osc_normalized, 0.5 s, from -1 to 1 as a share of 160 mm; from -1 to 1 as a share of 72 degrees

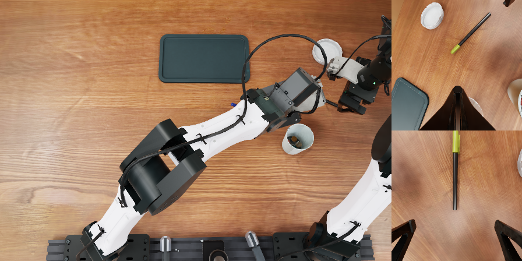R 379 -369 77, 4 9 -100, 88 -48 0, 93. L 353 -199 97, 47 -41 -78, -87 -33 -36, 7. Camera 8 36 881, 32 0 -95, -1 -100 0

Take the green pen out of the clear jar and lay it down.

[0.000, 0.000, 0.000, 0.000, 0.000, 0.000, -1.00, -0.095, 0.308, 0.318, 0.185, 0.032, -0.130, 1.00]
